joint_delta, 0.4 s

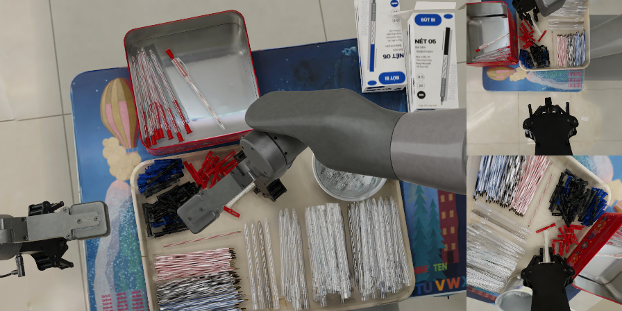R joints 52 8 -112 -61 5 21 42, 297 3 23, -8 11 -99, 82 57 0, 16. L joints 4 59 35 -94 7 9 -51, 242 277 102, 3 -38 -93, -100 -7 0, 0. Camera 158 52 1198, 15 -2 -99, -11 -99 0

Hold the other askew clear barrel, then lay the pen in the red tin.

R487486497532496486494501
